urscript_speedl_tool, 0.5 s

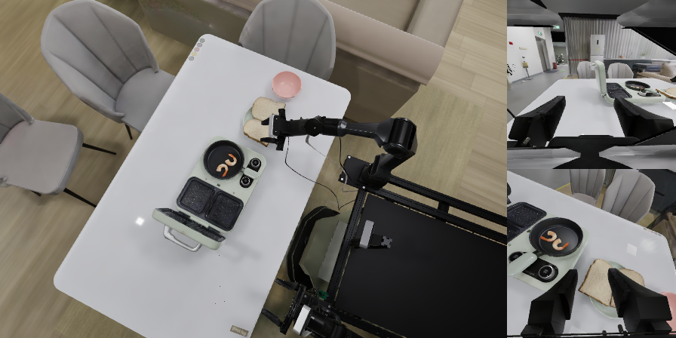R 44 1045 438, -77 62 17, 6 -18 98, 48. L 62 1009 -141, -88 3 47, 47 4 88, 83. Camera 1202, 0 96 27, 100 0 0

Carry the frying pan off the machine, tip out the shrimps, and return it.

speedl(in_tool([-0.010, -0.255, -0.073, -0.32, 0.49, 0.44]), a=5) # right
rq_move(64) # right
speedl(in_tool([0.000, 0.000, 0.000, 0.00, 0.00, 0.00]), a=5) # left
rq_move(0) # left
